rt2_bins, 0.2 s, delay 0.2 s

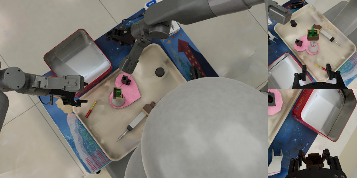R 431 -85 111, 36 41 -84, 63 56 54, 52. L 326 114 211, -38 -52 -77, -80 59 0, 48. Camera 107 74 1241, 13 -9 -99, -59 -81 0

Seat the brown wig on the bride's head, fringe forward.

0 126 129 141 124 102 143 90 129 120 141 131 130 156 122
